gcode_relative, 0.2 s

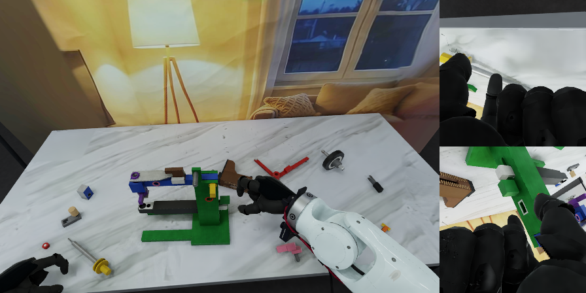R 411 -62 187, 3 90 -44, -100 1 -6, 27, tips 14 -126 203, 26 -148 199, -1 -111 118, 8 -116 107, 22 -114 97. L 288 406 42, 3 -79 -62, 93 24 -27, 32, tips -16 136 199, -6 166 192, -10 125 107, -2 127 93, 8 125 80. Camera 77 -4 704, 72 -1 -70, -4 -100 -2

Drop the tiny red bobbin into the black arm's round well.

T1 G91 G1 X0.0 Y0.0 Z0.0 A0.0 B0.0 C0.0 S28.4
T2 G91 G1 X15.2 Y23.3 Z-1.7 A0.9 B-1.9 C4.1 S31.3
